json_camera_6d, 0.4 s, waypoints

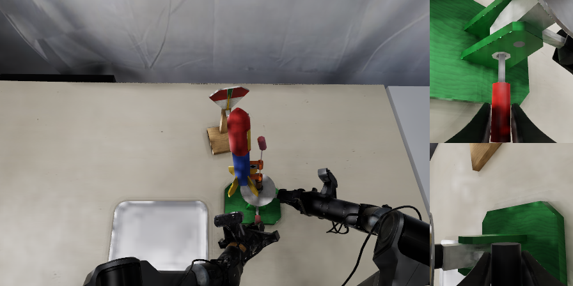R 190 146 897, -76 -13 64, 55 41 73, 23. L 113 224 883, 46 -24 86, 82 -27 -51, 15. Camera 926, 4 -48 -88
{"right": {"position": [0.190, 0.146, 0.897], "rotation": [0.359, -0.902, 0.240, 0.545, 0.412, 0.730], "gripper": 0.023}, "left": {"position": [0.113, 0.224, 0.883], "rotation": [-0.352, -0.933, -0.076, 0.816, -0.266, -0.513], "gripper": 0.015}}

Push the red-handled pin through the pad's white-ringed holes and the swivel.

{"right": {"position": [0.190, 0.146, 0.897], "rotation": [0.359, -0.902, 0.240, 0.546, 0.411, 0.730], "gripper": 0.000}, "left": {"position": [0.113, 0.210, 0.891], "rotation": [-0.347, -0.935, -0.074, 0.818, -0.263, -0.512], "gripper": 0.000}}
